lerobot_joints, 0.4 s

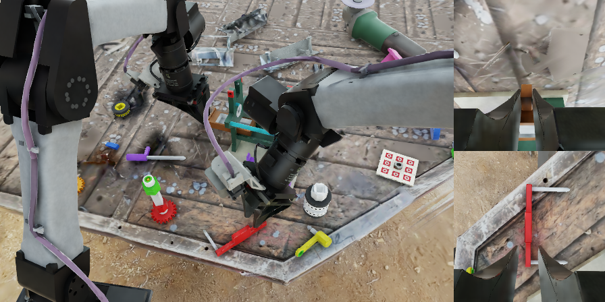R joints 48 111 75 -49 -45 -81, 169 34 54, -49 51 -71, 74 67 -2, 21. L joints -13 124 101 -67 2 -88, 397 168 55, 0 -3 -100, 97 -26 1, 12. Camera -82 1 558, 61 15 -78, 15 -99 -8
{"right_j1.pos": 48.3, "right_j2.pos": 110.6, "right_j3.pos": 74.9, "right_j4.pos": -49.1, "right_j5.pos": -44.6, "right_j6.pos": -80.9, "right_grip.pos": 24, "left_j1.pos": -12.6, "left_j2.pos": 124.1, "left_j3.pos": 101.0, "left_j4.pos": -66.6, "left_j5.pos": 1.9, "left_j6.pos": -87.7, "left_grip.pos": 14}

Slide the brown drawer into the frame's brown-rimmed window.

{"right_j1.pos": 48.3, "right_j2.pos": 110.6, "right_j3.pos": 74.9, "right_j4.pos": -49.1, "right_j5.pos": -44.6, "right_j6.pos": -80.9, "right_grip.pos": 24, "left_j1.pos": -14.6, "left_j2.pos": 120.1, "left_j3.pos": 99.6, "left_j4.pos": -66.4, "left_j5.pos": 2.9, "left_j6.pos": -89.2, "left_grip.pos": 0}
